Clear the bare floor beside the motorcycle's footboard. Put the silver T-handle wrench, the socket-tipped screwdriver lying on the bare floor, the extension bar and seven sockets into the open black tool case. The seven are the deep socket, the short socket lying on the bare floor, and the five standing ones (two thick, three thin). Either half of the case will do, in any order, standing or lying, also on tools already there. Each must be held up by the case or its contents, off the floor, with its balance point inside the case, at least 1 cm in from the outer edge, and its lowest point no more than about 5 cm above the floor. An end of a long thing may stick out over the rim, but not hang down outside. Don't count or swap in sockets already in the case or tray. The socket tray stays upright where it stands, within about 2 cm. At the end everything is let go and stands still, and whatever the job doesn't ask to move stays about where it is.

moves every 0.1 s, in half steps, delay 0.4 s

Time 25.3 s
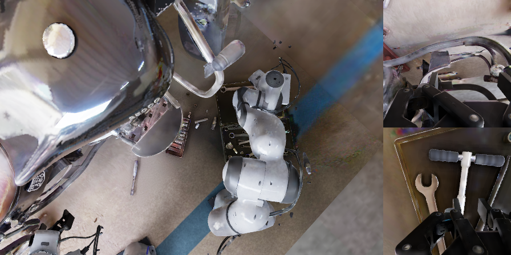C584 R587841320510600501493501400034e551703232 L380763193476588540415500448089e470719073

R423488413498438501500
R419488418498438501500
R417490425498438501500
R415492429497438502500
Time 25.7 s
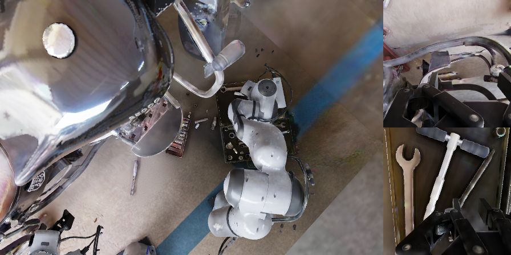C584 R580840310511599499518497402034e551699224 L380763193476588540415500448089e470719073

R416494434497438502500
R415496437497438502500
R416498441498438501500
R417500442498438501500
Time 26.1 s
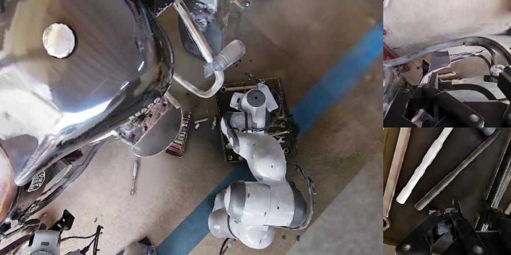C584 R570840302512599501545495411034e551696216 L380763193476588540415500448089e470719073

R417500445498438501500
R417500448497438502500
R416500451496438501500
R422500454497440500500
